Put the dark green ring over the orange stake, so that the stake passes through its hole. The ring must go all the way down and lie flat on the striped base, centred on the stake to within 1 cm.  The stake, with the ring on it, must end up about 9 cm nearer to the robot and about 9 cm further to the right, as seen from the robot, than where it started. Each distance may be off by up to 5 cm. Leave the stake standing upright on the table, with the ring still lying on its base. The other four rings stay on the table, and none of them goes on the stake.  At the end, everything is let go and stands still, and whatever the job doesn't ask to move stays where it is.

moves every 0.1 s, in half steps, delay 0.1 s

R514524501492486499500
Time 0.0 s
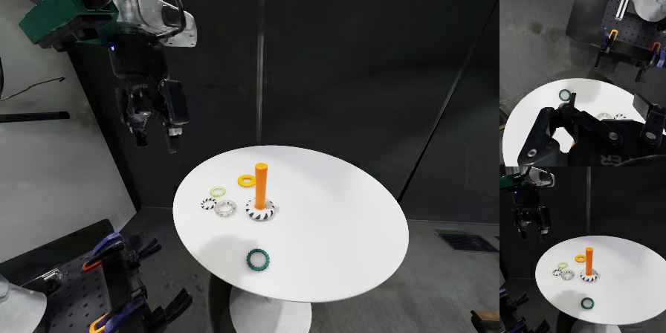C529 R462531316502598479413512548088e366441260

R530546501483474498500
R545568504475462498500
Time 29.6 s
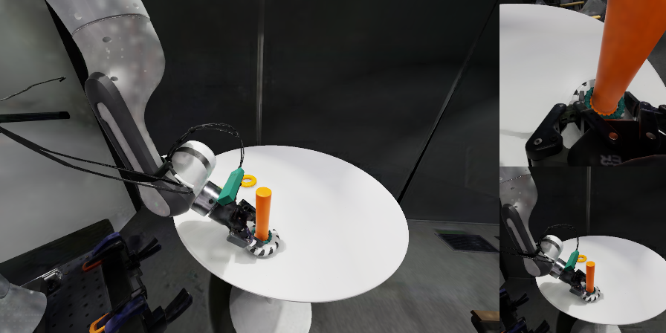C529 R513604331580558486483500401065e427460314

R503498503
R503498500
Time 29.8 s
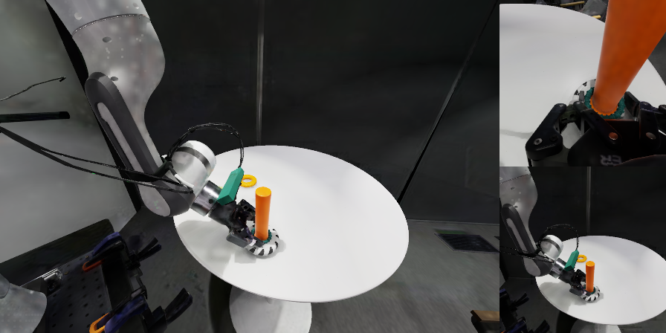C529 R513604332580558486483500401065e427460314

R503498500
R503498500500502500523
R503498500500502500523
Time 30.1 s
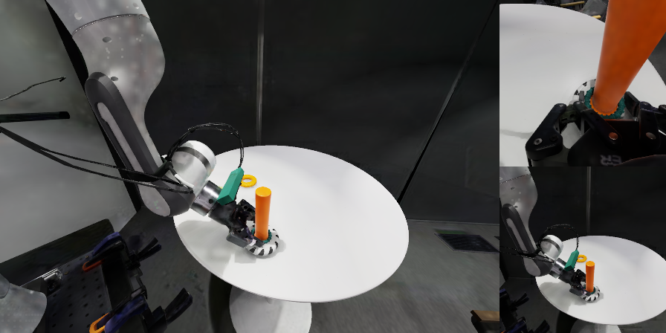C529 R513604332580558486483500401065e427460314

R503498500500502500523
R503498500500502500516
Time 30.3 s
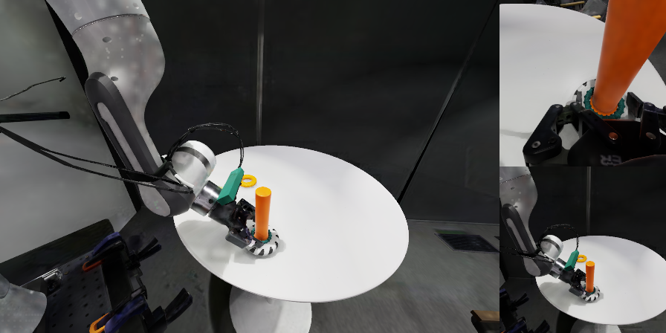C529 R513604332580558486483500401082e427460314

R503498500500502500506
hold
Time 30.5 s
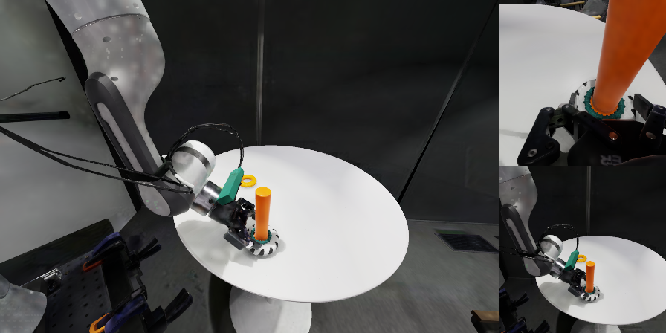C529 R513604332580558486483500401088e427459314

hold
hold
hold
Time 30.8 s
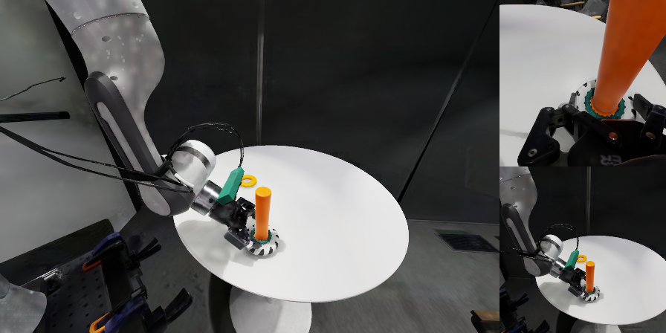C529 R514604332580558486483501401088e427459314

hold
hold
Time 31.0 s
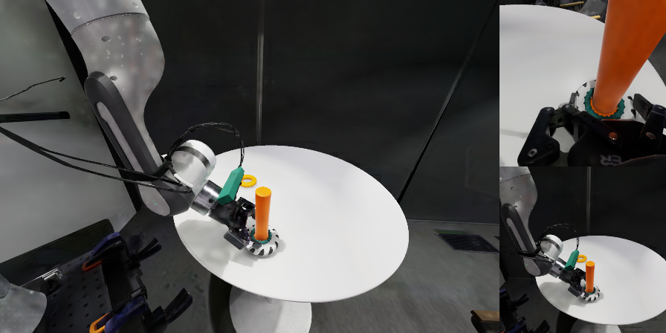C529 R513604332580558486482501402088e427459314

hold
R490490503
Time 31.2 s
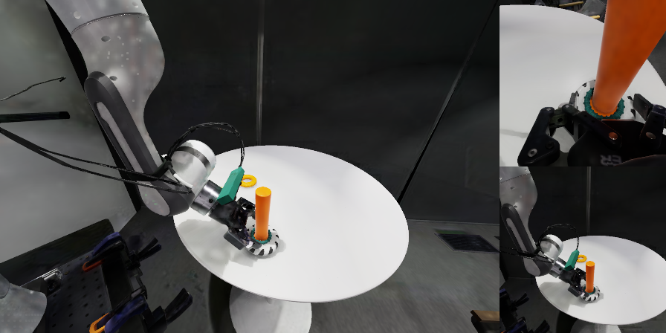C529 R514604331580558486482501402088e427459314

R477480506
R446458511
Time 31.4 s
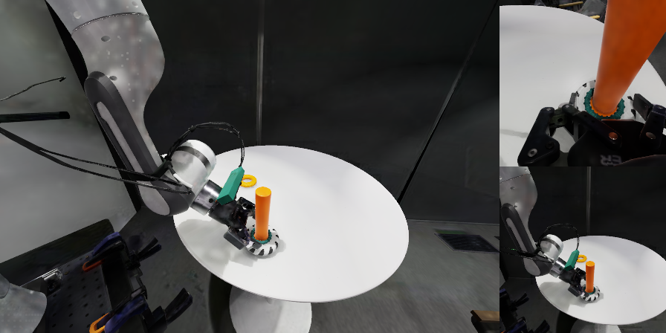C529 R513603332580558486481501402088e426459314

R419436513
R400420511
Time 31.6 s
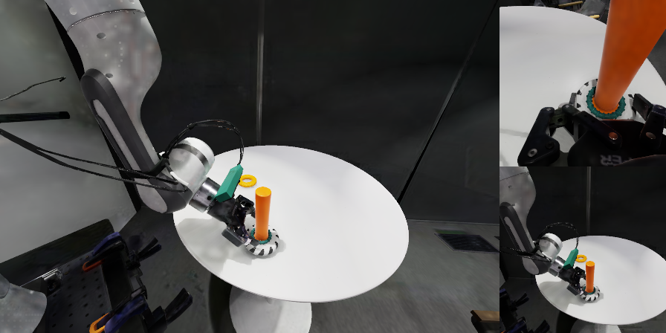C529 R510601334580559486481502402088e424457313

R394410508
R422426497495496497500
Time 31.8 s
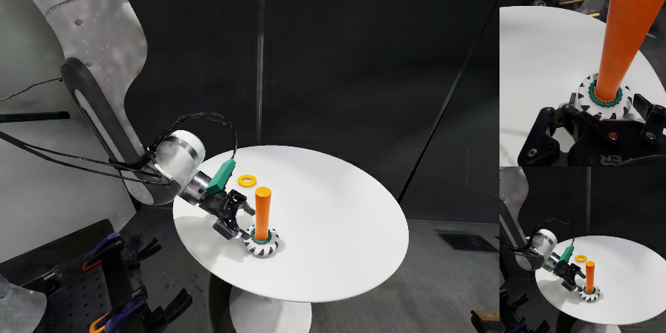C529 R503597336579560486481502402088e419452311

R450448487493496495500
R476470481493498495500
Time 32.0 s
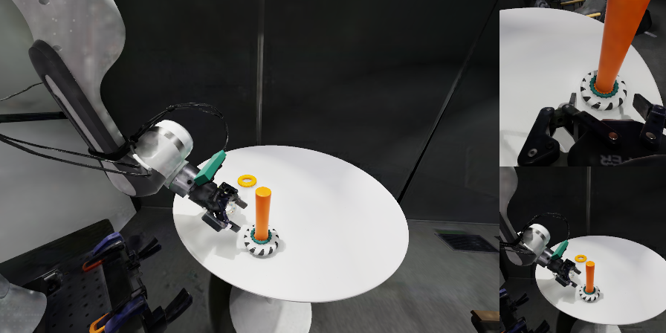C529 R499593337579560487482502402088e415450308

R490486479493500495500
R496494483495500497500
